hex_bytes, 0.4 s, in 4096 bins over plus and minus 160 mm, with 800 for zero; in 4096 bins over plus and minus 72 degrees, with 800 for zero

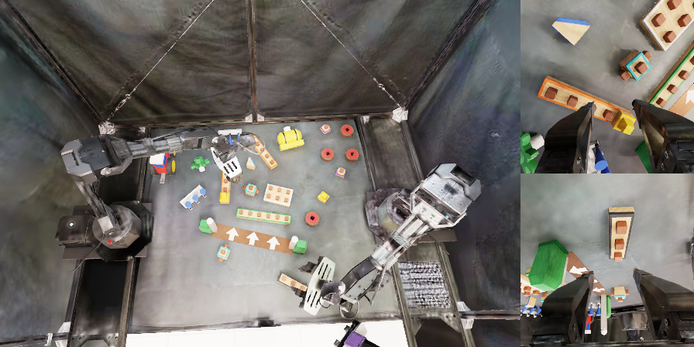R 109 956 89, -44 87 22, -46 0 -89, 47. L -97 960 428, 24 96 -14, 51 -25 -83, 47. Camera 1033, 0 91 42, 100 0 0

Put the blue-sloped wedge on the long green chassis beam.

80080080080080080044D9D16567E67C48EAB06445
